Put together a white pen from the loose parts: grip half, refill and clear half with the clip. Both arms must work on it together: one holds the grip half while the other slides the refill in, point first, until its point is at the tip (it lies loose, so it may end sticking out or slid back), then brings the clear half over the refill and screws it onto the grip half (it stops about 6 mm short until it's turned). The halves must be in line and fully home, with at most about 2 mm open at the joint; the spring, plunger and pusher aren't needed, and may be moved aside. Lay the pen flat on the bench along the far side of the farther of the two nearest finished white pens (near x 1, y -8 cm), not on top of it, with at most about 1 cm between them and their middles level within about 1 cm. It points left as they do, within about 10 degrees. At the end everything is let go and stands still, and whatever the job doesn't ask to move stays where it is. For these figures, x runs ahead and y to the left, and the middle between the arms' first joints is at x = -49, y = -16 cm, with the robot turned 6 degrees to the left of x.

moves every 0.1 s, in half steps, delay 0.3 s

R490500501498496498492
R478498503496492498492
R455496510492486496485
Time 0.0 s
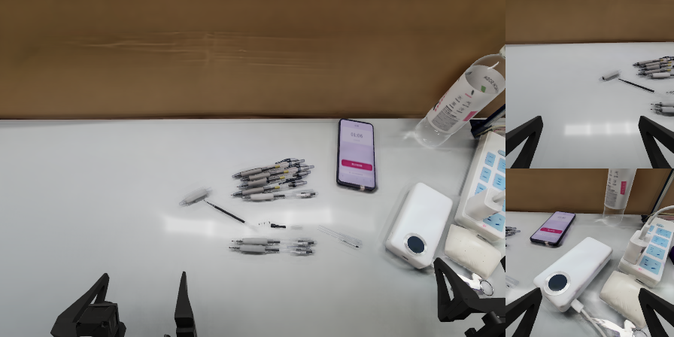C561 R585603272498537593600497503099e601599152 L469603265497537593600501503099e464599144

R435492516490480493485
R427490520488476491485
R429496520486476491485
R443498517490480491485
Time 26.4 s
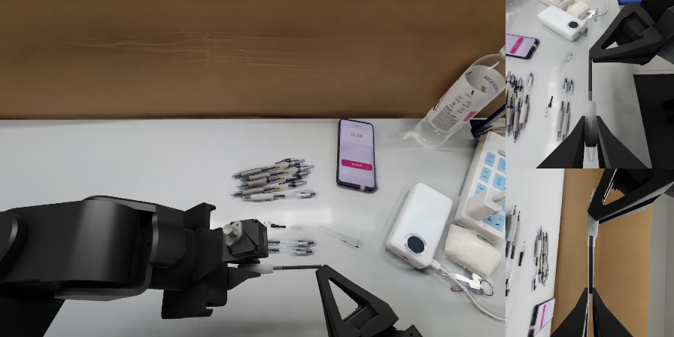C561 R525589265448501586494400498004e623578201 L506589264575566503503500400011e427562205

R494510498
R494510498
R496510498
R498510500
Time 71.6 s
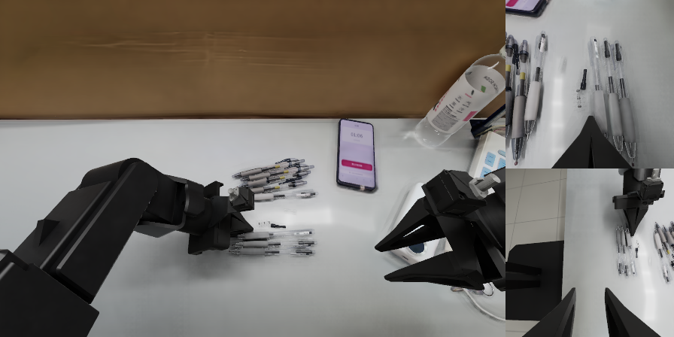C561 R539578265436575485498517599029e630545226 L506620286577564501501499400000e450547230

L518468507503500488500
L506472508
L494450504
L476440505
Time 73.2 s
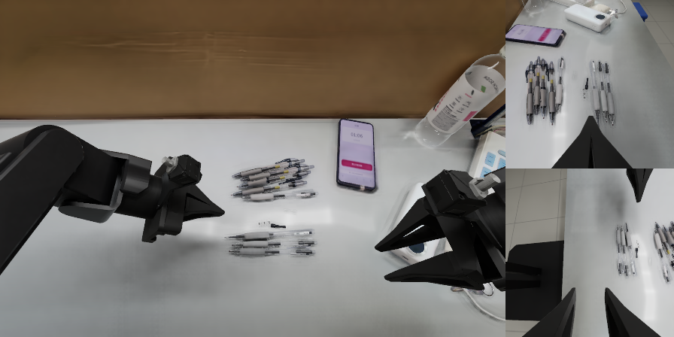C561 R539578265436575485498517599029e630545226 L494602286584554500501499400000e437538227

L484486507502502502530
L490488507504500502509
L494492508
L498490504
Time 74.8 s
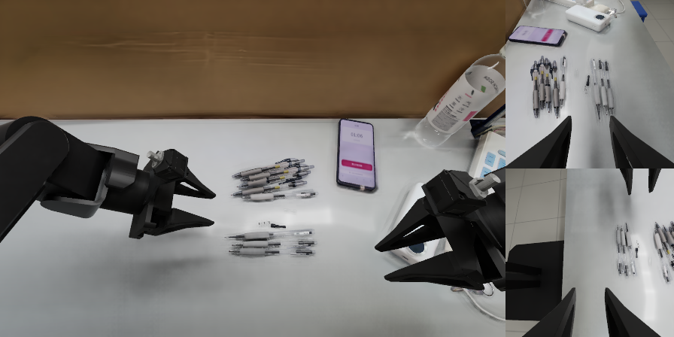C561 R539578265436575485498517599029e630545226 L490600287584554500500500400039e435535227

hold
hold
hold
hold
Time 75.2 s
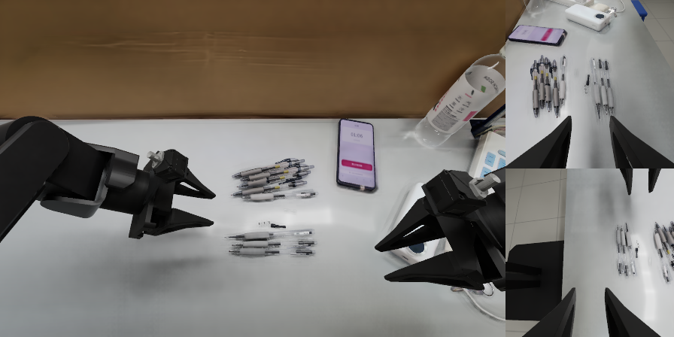C561 R539578265436575485498517599029e630545226 L490600287584555500500500400039e435535227

hold
hold
hold
hold
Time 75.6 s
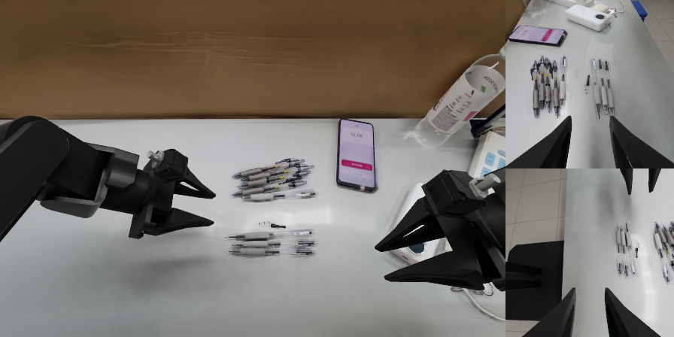C561 R539578265436575485498517599029e630545226 L490600287584554500500500400039e435535227

hold
hold
hold
hold
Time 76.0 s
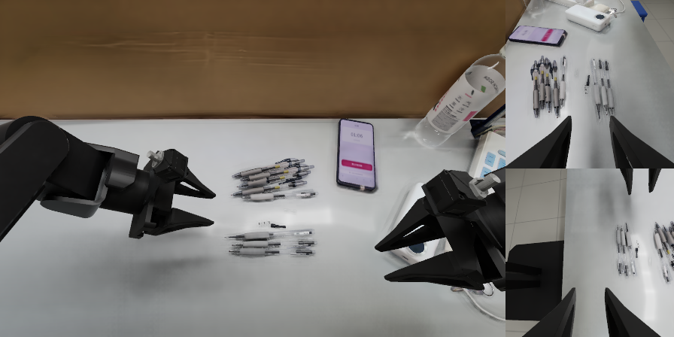C561 R539578265436575485498517599029e630545226 L490600287584554500500500400039e435535227

done
